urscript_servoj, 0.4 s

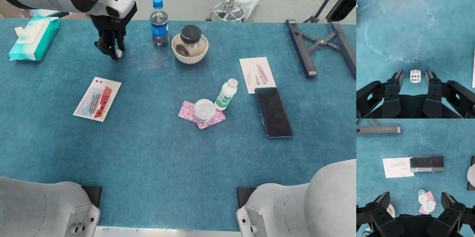R joints -1 -41 0 -154 -1 113 44, 327 -257 298, -1 -1 -100, -100 -1 1, 85. L joints -7 20 -1 -139 1 159 57, 484 182 22, 0 0 -100, -94 34 0, 39. Camera 14 -20 492, 43 0 -90, 1 -100 0
servoj([-0.0155, -0.7099, 0.0058, -2.6906, -0.0143, 1.9696, 0.7709]) # right
rq_move(0) # right
servoj([-0.1281, 0.3495, -0.0099, -2.4226, 0.0105, 2.7721, 0.9886]) # left
rq_move(139) # left

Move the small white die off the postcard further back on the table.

servoj([-0.1270, 0.1870, -0.0122, -2.4678, 0.0051, 2.6511, 0.9923]) # left
rq_move(56) # left
